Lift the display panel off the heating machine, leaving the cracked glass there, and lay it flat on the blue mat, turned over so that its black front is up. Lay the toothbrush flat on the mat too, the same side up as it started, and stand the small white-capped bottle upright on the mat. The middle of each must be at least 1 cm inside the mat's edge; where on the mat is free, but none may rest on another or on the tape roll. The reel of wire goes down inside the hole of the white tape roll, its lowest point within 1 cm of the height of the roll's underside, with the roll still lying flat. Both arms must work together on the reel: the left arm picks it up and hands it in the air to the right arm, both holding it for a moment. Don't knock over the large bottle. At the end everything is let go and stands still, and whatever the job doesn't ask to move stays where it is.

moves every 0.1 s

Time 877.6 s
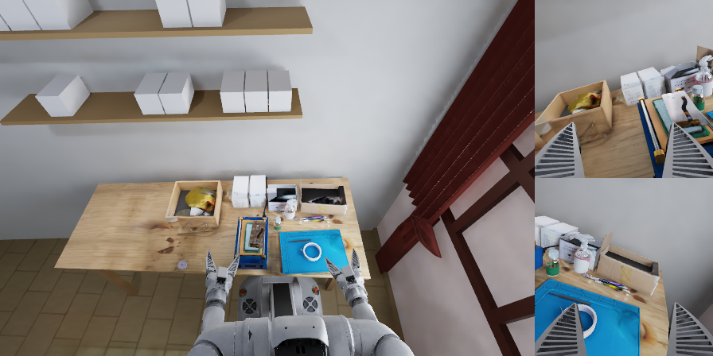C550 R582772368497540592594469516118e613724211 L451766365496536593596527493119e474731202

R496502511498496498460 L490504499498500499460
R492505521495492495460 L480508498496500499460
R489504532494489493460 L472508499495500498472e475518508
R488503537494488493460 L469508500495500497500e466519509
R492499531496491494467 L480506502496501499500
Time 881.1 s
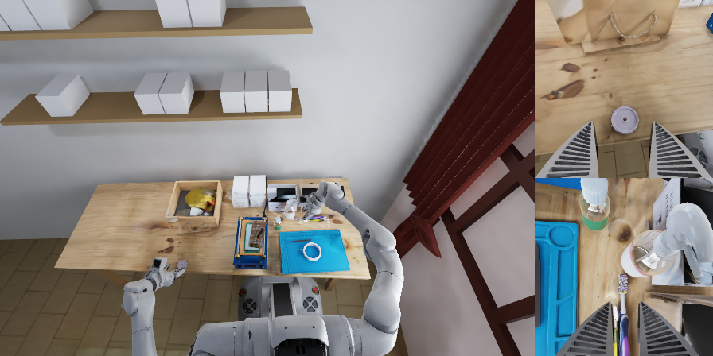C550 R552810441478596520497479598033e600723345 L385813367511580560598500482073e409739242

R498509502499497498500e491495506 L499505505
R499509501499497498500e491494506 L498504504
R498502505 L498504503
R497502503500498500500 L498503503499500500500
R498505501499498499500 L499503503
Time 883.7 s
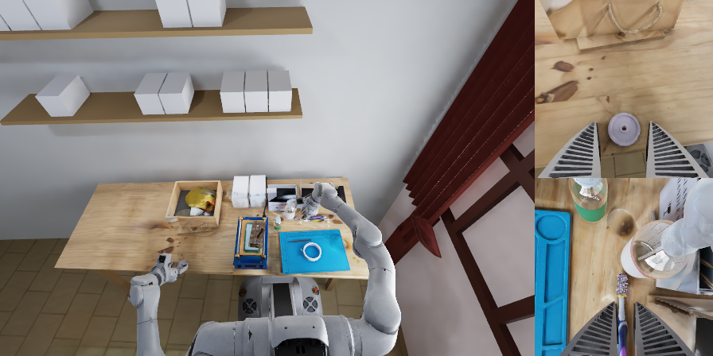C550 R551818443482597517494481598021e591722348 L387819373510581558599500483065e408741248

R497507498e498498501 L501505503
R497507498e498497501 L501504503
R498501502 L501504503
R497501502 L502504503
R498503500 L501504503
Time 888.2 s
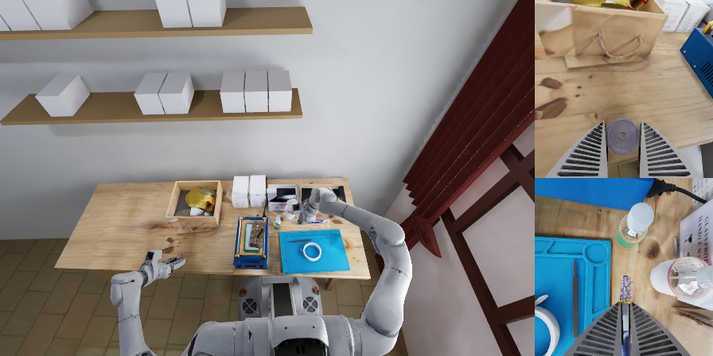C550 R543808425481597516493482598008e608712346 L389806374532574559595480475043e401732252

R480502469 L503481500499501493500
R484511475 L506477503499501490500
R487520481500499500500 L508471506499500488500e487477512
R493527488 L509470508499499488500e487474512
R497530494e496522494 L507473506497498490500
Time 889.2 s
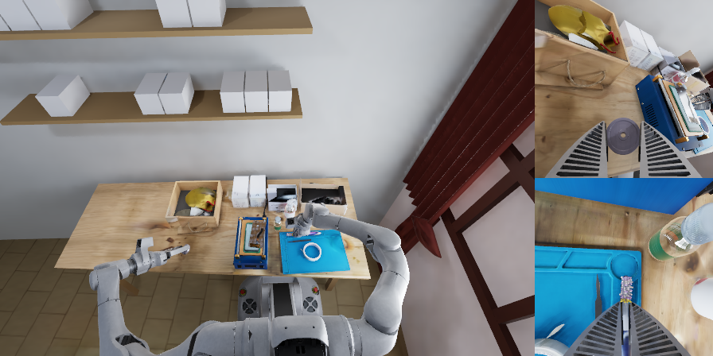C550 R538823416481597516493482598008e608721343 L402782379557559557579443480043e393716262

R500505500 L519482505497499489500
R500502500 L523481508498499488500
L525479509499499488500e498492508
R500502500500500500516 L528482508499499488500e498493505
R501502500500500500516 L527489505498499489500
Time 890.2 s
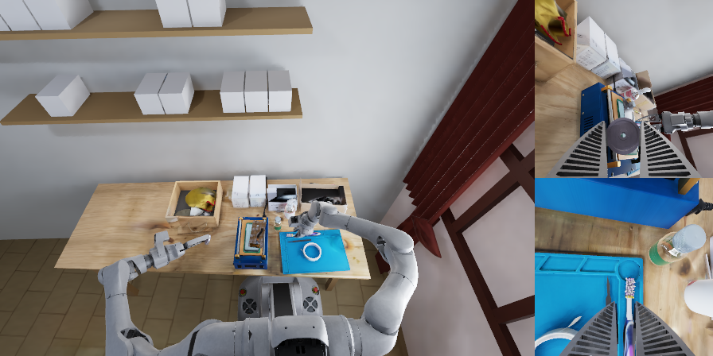C550 R538811411474595515493482598022e616717339 L429770385575536556552416485043e394719267

R497468488500499512500 L523498503500500493500
R492466488500499515500 L528495505500500492500
R494474490500500512500 L524495503500500493500e500500501
R491476489499499513500e517505480 L527494504500500492500e499497501
R484471488499498518500e517508477 L529499504499500492500
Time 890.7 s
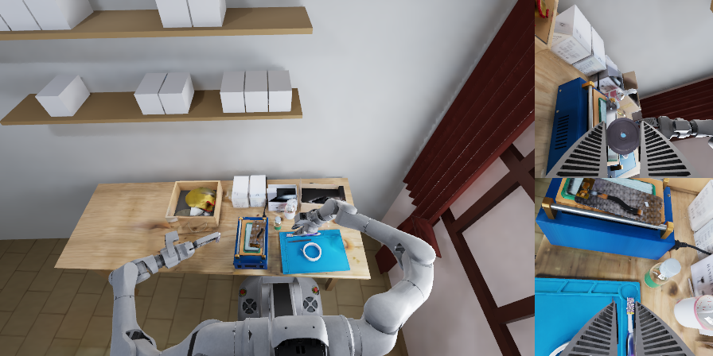C550 R534797407455588515495480598022e626716331 L441768387578526556541410485043e394722267

R483474484498498520540 L534496504500501490500
R484475486498499519540 L535492506501500489500
R482473489499499519529 L535491507501500489500e502506502
R482473490499499520510 L536492506500500489500e501502503
R482473491499499520505 L533496505500499491500
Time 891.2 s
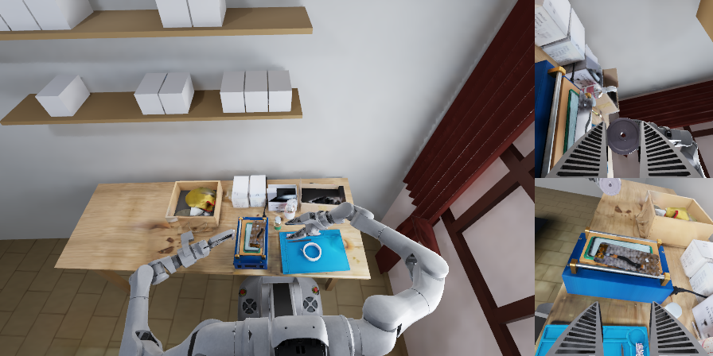C550 R523782400425565510498483598066e633719320 L460766389582510556522403486043e397728268

R483473491499499519500 L534495504500500490500
R482473491499498519500 L535493505500500489500e507515504
R482472491499498520500 L535490507501500489500e508515505
R481472490499498520500 L534492507501499490500
R481474490499498519500e495521492 L533491507500499490500
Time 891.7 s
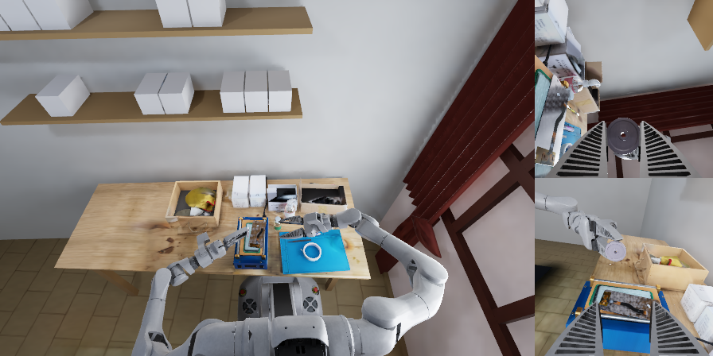C550 R514767395407537507501484599066e634725316 L477764391583496556505401487043e401736270

R488483494500499512500e495516494 L521492505500500493500
R488491492498499511500 L516493504501500494500
R485487494499499512500 L516494504501500494500
R485486495499499512500 L516495504501499495500
R490489497500499508500 L511494504501499497500
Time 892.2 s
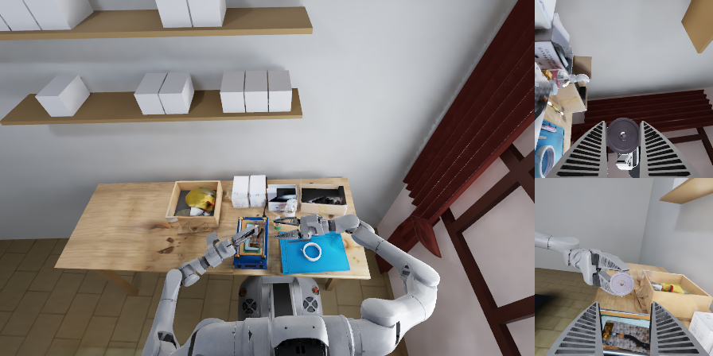C550 R508762392402520505502486599066e631731314 L485763393582489556496401487043e405742271

R491494499500499506500 L508496503500500498500
R490495501500500505500 L506496502500500498500
R490496500499500504500 L505497502501500498500
R492496501500500504500 L504497502
R494497502500500504500 L503497502500500498500
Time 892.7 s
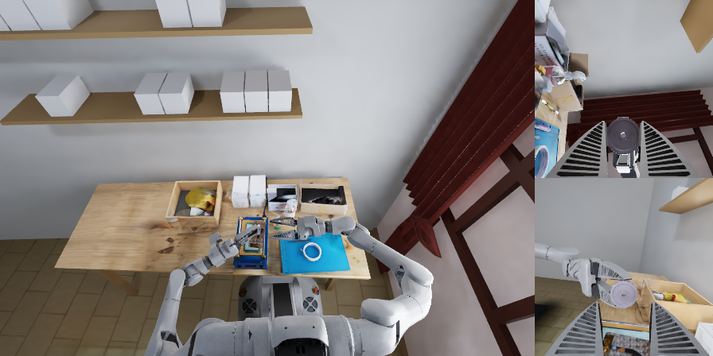C550 R503761392401513504502486599066e628735315 L489762393582486556492401486043e406744271

R495498501500500503500 L502498502
R495498500499500503500 L502499502
R495498501499500503500 L503498502
R495498501 L502498502
R497498500 L502497502
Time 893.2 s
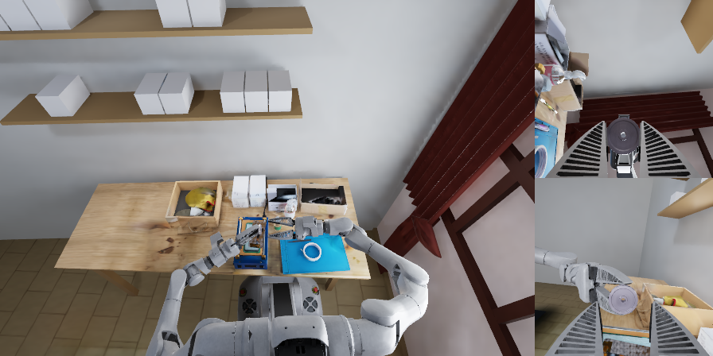C550 R501760392401509504502486599066e626737316 L490762393582486556492401487043e407745271

L501497502
L500497501
L500497501
L500497501
L500498501
hold
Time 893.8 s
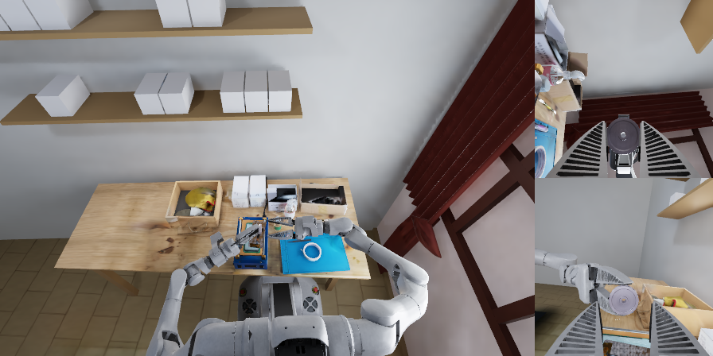C550 R501760392400509504503486599066e626737316 L490762394582485556491401487043e407745272

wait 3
R493500499500500500495
R487499498500500500495
R488500498
R490502499
R490503500
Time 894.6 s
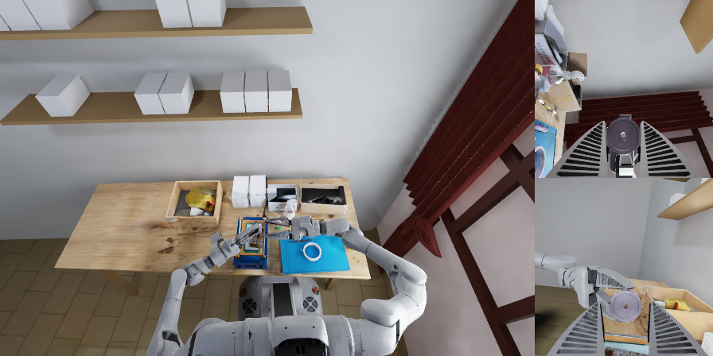C550 R497760392400508504503487599061e625738317 L490762394582485556491401487043e407745272

R490502500
R494501501
R495501501
R495502502
R495502502
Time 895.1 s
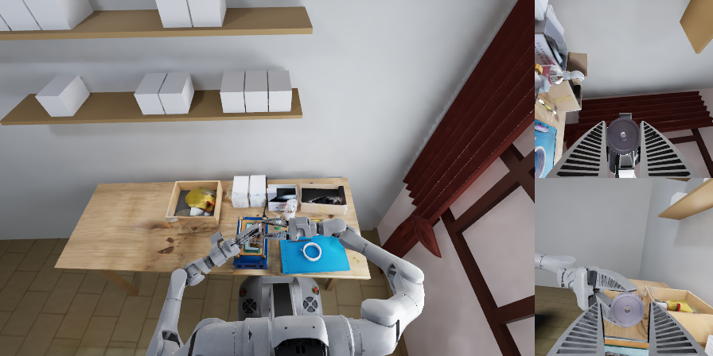C550 R494760391400508504503487599061e623739318 L490762394582485556491401487043e407745272

R495502502
R494502502
R496501502
R498501502
R500501502
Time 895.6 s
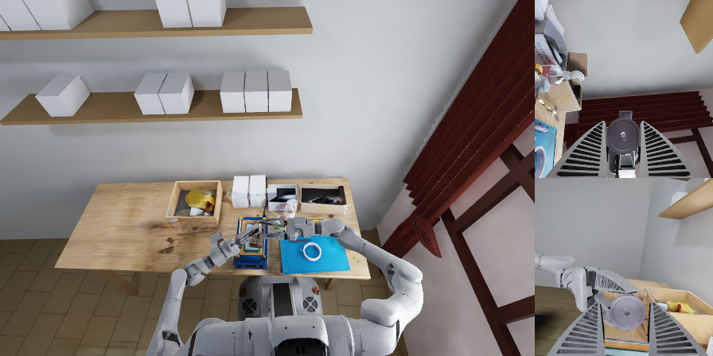C550 R492760391400508504503487599061e622739318 L490762394582485556491401487043e407745272

R500501501501500499475
R500502501501500499475
R500502501501500499489
R500502500501499500492
R500501499500499500492
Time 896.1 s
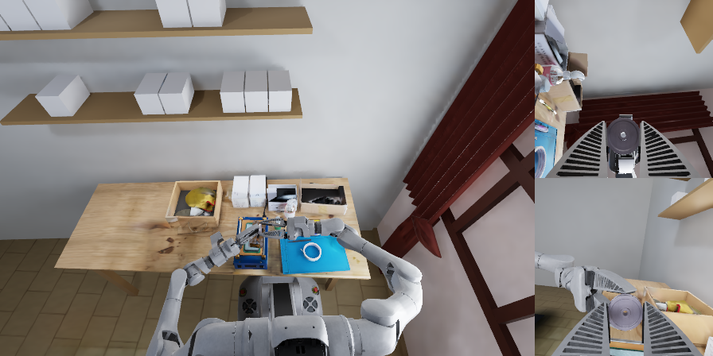C550 R492760392400508504503486599045e622739319 L490762394582486556492401487043e407745272

R500501499500500500492
hold
hold
hold
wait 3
L500499500500500499528
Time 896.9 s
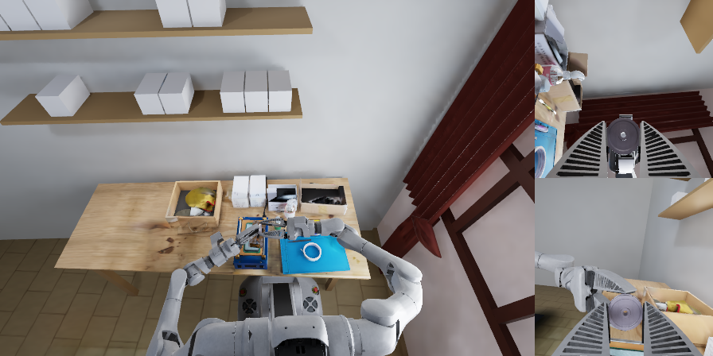C550 R492760392400508504503486599045e622739319 L490761394582485556491401487048e407745272

L500499500500500499528
L500501500500500499518
hold
L500502500
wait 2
R511498500500501497490 L487504493500500502500
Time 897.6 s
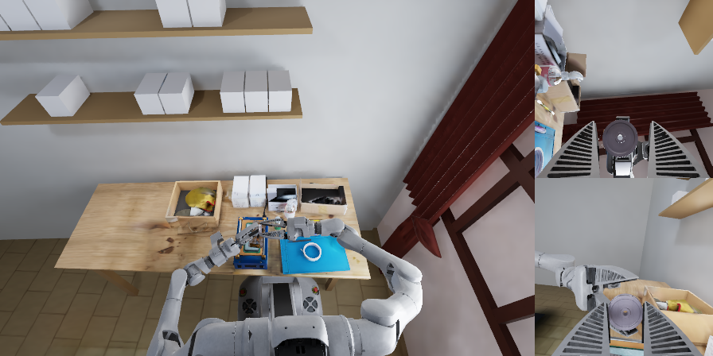C550 R492761391400509503502486599045e623739318 L489761394581484556491401486069e407744272

R523497499499501494490 L474505488500500504500
R534497502499503490490 L469509488499502508500
R538496503499504489490 L471511491498505511500
R530495504499504491490 L478507495498504510500
R528500505497505490490 L490503505499505512517
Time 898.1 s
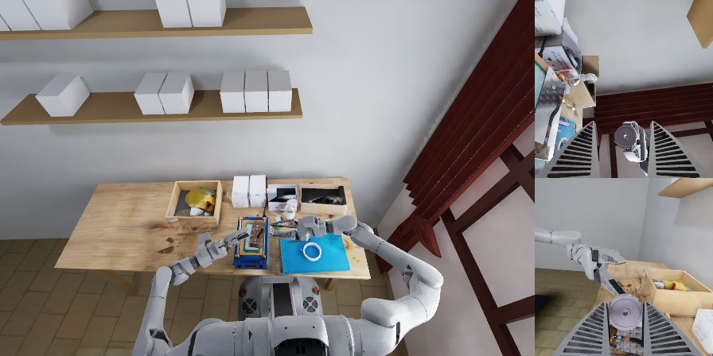C550 R505762390403523506504489599045e633730313 L477764390585495553502401488069e401736272

R530504504496506487490 L500503511498508515517
R531506504495507486490 L503498517499509517510e487463541
R529507504495508486490e512483489 L503496520500509518500e489460544
R526509504494508486490e509486492 L501496523500509519500
R524518499492507486490 L502492523500509518500
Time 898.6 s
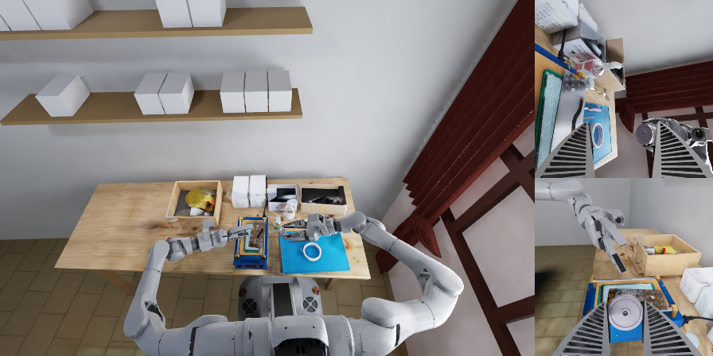C550 R518766391412545513513496599045e640720308 L480769395589523538529405491085e396722289

R524515501493507486490 L503488523501508517500
R524509504494508486490 L504488522501507517500e503468540
R523509503494508486490 L505489520501507518500e504466538
R523509503495507486490 L500487523502506519500
R523509503495507487490 L503486520502506518500
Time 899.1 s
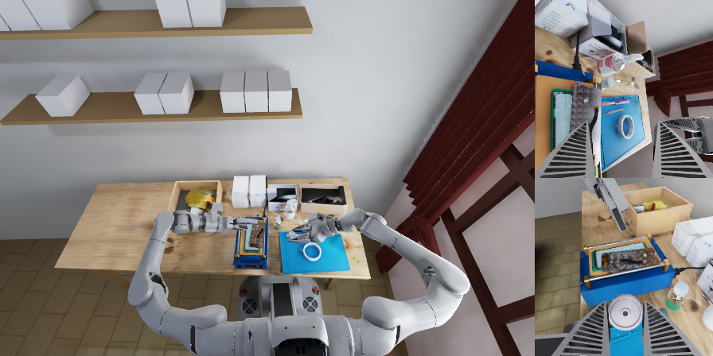C550 R531776390429569516526504596045e640715311 L482771403580555524559420489085e399708310

R522509503494507487490 L506489517502506517500
R522509503494507486490e490503519 L506490515502505518500e511466529
R521508503495507486490e488505522 L506491514501504518500e512463528
R521516498493507486490 L504485518503503519500
R521515498493507486490 L506487516503503519500
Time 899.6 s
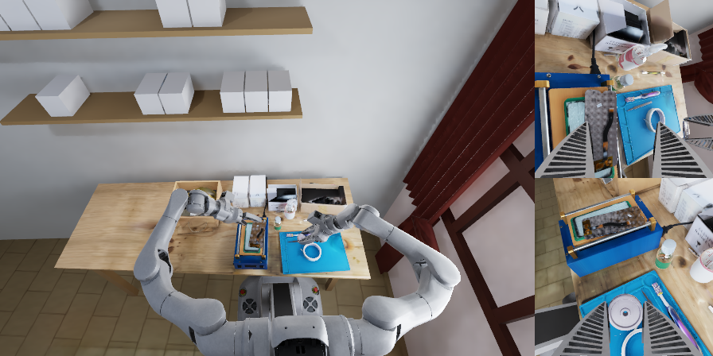C550 R542783391450585515539507592045e635715320 L484772407559579516581443485085e405694325

R521510502494507487490 L507489512503503518500
R521511501494507487490 L508491510502503518500
R522511501493507486490 L508493509502502519500e524463523
R521512499493506486490e490461527 L509492509502502519500e528461523
R524501514498506486490 L508486513503502518500
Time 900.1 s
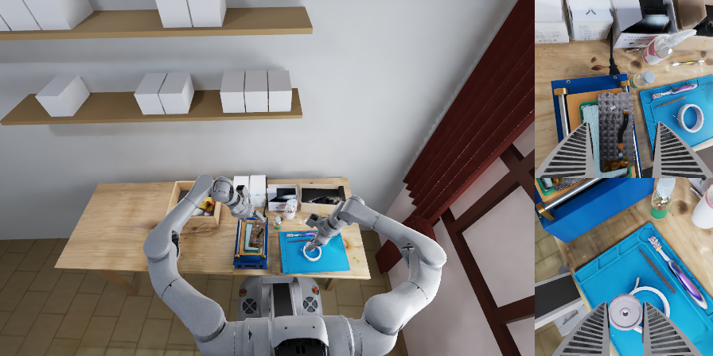C550 R553793387473596505551510585045e628709332 L485773409529595514595474482085e417680336

R522499520500506486490 L509490510502503518500
R518513512498503487490 L509496511504502517500
R515520512499500488490 L510496515506501516500
R510519506499500491490 L508499510504500512500e534471508
R503517504500498495490 L508505510506499504500
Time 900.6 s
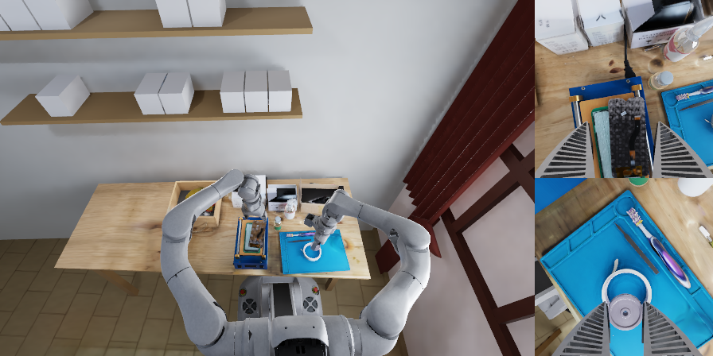C550 R561803390492600502556502583045e620702341 L487775413504598518598500480085e433665344

R499516503501496498490e495492505 L507513511509498500500
R498518501501496499490e497491504 L504520506507497499500e492500496
R496508508502496499490 L503519502505497499500e498496498
R497506507502497499490 L503509506505498499500
R498506504 L503506505504499498500
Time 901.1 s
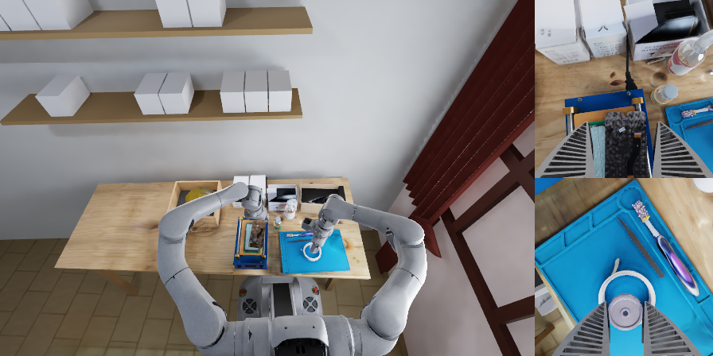C550 R560810390494600502551501586045e618700342 L488782417503596529599501484085e431665343

R500507503501498499490e498489503 L501508503503499498500
R501508502e498485503 L501510500502498499500e503491498
R496499508 L501509499502498499500e507487499
R497499507502498501490 L505498504503500498500
R499502503 L504499504503500499500
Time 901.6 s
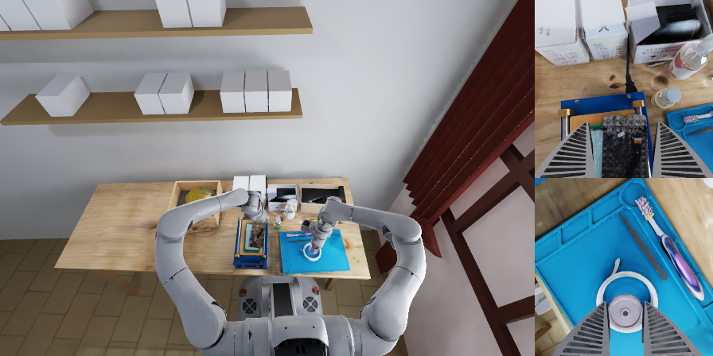C550 R560813390494600502549501587045e618698343 L489786418504595532599500486085e432663342

R500502502e498490502 L501504502
R500503502e497488503 L500505501501499499500e504494499
R498496508 L500505499e504493499
R498496507 L504497501
R500498503 L503498500
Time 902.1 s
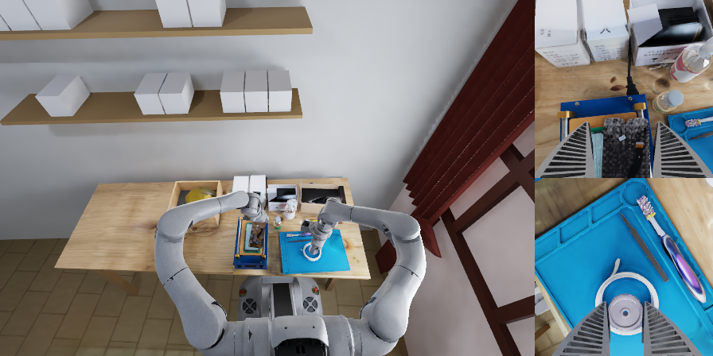C550 R559815390494600503548500588045e617695344 L488787419505594534599500487085e432661342

R500498502 L502500499
R500498502 L502500499
R500498502
R501499501
R501499501
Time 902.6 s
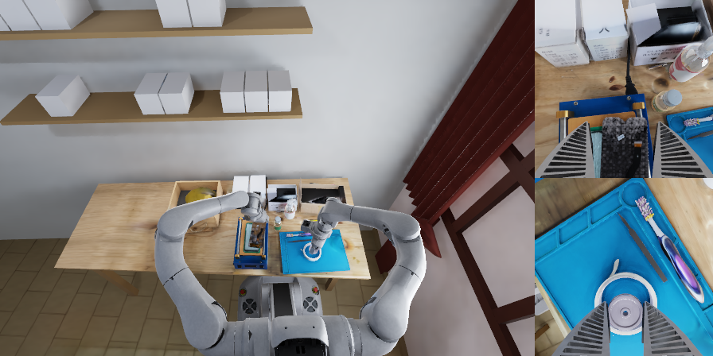C550 R560814391494600503548500588045e617695344 L489787418505594534599500486085e433661342

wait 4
R500502500500499499490 L500501501498500500494
R500504500 L501503503497500501494
R500505500 L501504503496500501500
R501506500 L503505502495501501500
R501507500e496496503 L502505502495501501500e519498507
